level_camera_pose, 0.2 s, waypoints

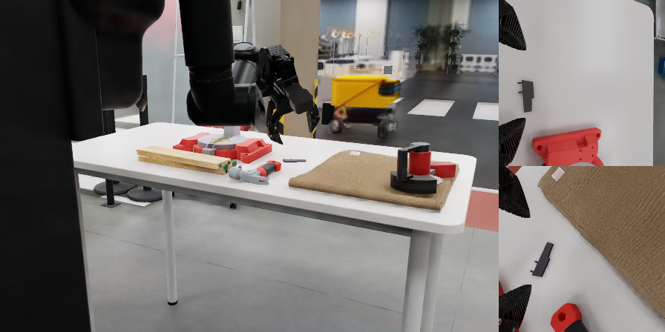R 129 279 1237, 23 88 42, -91 35 -21, 83. L -350 229 1388, 26 82 51, 89 0 -46, 83. Camera 349, 0 27 96, 100 0 0
R532570559523588542409535479083 L412557597526582551589500454083

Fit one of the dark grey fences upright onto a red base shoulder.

R534571561516589542403523488082
